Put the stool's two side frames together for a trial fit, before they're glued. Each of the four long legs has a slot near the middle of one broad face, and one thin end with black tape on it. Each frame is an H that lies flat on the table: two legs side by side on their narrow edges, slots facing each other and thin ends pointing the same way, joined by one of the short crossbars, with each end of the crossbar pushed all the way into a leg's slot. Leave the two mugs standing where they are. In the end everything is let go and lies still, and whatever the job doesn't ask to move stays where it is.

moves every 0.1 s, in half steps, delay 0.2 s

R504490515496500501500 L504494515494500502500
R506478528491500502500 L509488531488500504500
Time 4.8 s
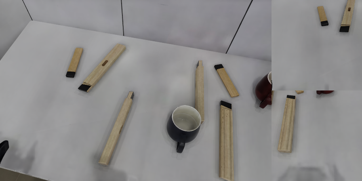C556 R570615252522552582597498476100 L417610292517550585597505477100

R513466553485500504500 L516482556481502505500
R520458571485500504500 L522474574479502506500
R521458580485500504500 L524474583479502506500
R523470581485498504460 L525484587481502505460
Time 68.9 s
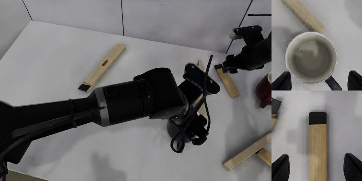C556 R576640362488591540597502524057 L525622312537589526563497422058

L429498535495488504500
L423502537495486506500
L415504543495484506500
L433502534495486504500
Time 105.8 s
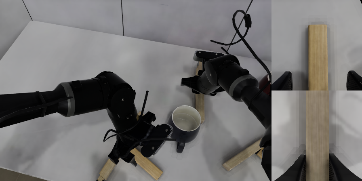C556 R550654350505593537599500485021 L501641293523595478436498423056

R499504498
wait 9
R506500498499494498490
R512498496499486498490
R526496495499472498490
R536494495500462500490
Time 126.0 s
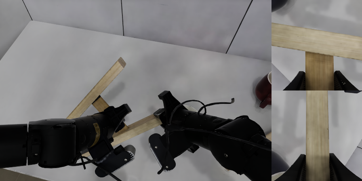C556 R511621310460574554451433556021 L486624308529580552422551465028

R479474516510500513490 L531500471491506492490
R481476515509502511490 L528504471490500480490
R484476512509502511490 L524508469488496471490
R484474512507504512490 L523510467486492465490
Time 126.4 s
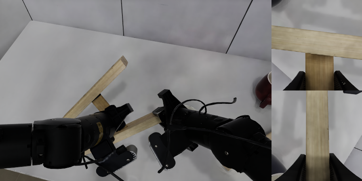C556 R510621311458573555452431554021 L485623308525581553419548465028

R484472512507504512490 L524506469487496470490
R484472512507506512490 L525502470488500479490
R492478509505506509490 L526498478490504487490
R496484505502506506490 L524494482493504491490
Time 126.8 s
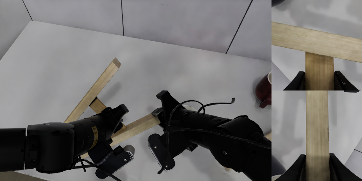C556 R510621311458573554450432554021 L485625307529579554425554461028

R502490503501504504490 L523492484495506494490
R502490503 L524494482494504492490
R504494499500502500490 L523494484494504492490
R508500497499502496490 L523494487494504495490
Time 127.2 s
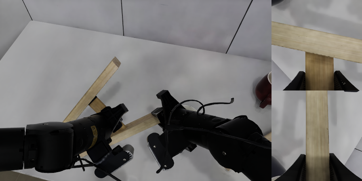C556 R509621311458573554452431555021 L484624308529579554425554462028

R511504494498500494490 L523492490495504496490
R511506491497500492490 L521492488495504496490
R510506490497498492490 L520494487495502494490
R510508490497496492490 L521496484494502492490
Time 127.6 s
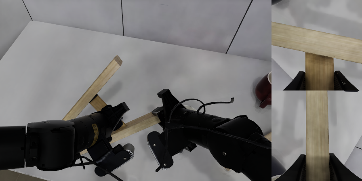C556 R510621311459573555454431556021 L484623309528579555423552464028

R510510490497496492490 L521498484494502492490
R510508490498496491490 L521498484494502492490
R510508490498496491490 L521498484494502492490
R510510490497496492490 L519498485494502492490
R507510489497496492490 L519498485494502492490
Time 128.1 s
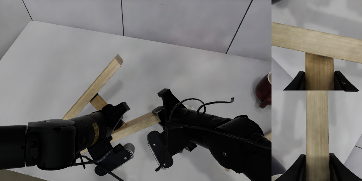C556 R510620311459572556454431556021 L485623309528579555423552464028

R507510492498496494490 L516498488495502494490
R504508495498496494490 L511498491496502495490
R503508498 L511496494
R503508498 L509496495
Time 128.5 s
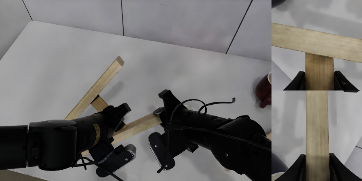C556 R510620310460573555452432556021 L485623308528580553423552463028

R502506499 L508494497
R502506499 L506494498
R500506500 L506494498
R500506500 L504494499
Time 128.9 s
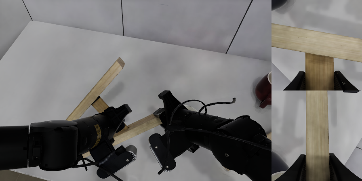C556 R511620310460574554451433555021 L486624307528580553423552463028

R500504500 L504494499
R500504500 L504494499
R500504500 L504494499
R500504500 L504494499
L504496499
L504496499
L504496499
L504496499
L504496499
L503496500
R496510501494502502490 L497500502496502501490
R491514502488502501490 L492504503490502503490
R481528505477500503490 L481516505478502504490
R474540505467502503490 L471524505469502506490
R468546505458500505490 L465530504462502507490
R467548503456500506490 L466530501456500506490
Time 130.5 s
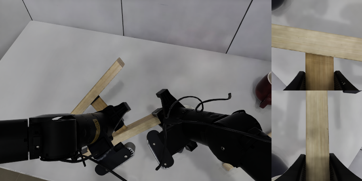C556 R509622311460577550451436560021 L484626308528584546422548460028

R468550502454498506490 L467532500456500506490
R470552500454498506490 L468534497455498507490
R469556496451496505490 L468538495454498506490
R467558493451496505490 L464540493452498507490
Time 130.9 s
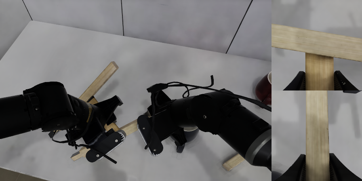C556 R504629313459585532453450572021 L480630309526592527421537451028

R461560489451496505490 L461544489449498506490
R457562487448498505490 L457546487449498506490
R457566483448498505490 L453550486446500506490
R456566479448498505490 L454548483448500505490
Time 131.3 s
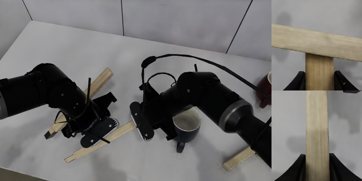C556 R500637315457589512453466581021 L475637311525597507422524443028

R466548476460498503490 L464532480460500503490
R475544474465498504490 L473528478465498504490
R479542473468498505490 L480526478468498505490
R482542473470498503490 L480526478468498505490
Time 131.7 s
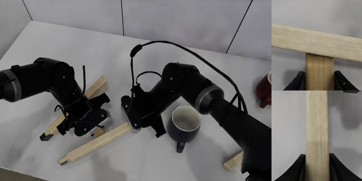C556 R495645316456590495453482586021 L470644312524596488422512439028

R484534472474498505490 L483518478472498504490
R486528473478498504490 L486512478477498503490
R489524473481498505490 L487510477478498504490
R492524473481496505490 L490510477478498504490
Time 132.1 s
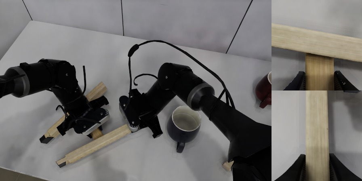C556 R493651316456589487453490588021 L468649312523595480422506438028

R492524473481496505490 L490510477478498504490
R490524475484496505490 L489512476479498506490
R492522476485496504490 L489510476479498506490
R492522476485496504490 L487510477479498506490
